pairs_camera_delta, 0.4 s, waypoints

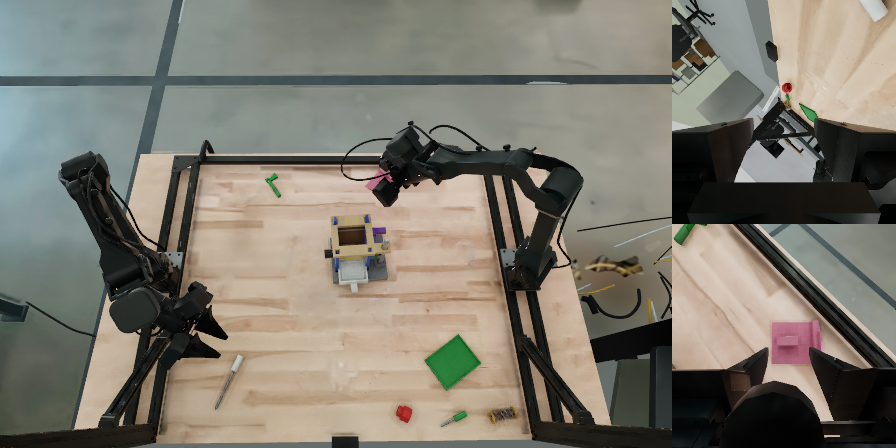R 146 -120 1126, -40 8 91, 64 -69 34, 47. L -244 252 832, 79 57 23, 2 -40 92, 51. Camera 1027, 1 -42 -91

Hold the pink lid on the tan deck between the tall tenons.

R: position x=-14 y=+3 z=+33 rotation rx=-0.1 ry=-0.1 rz=-0.1 grip=+1 | L: position x=+0 y=+0 z=+0 grip=+1
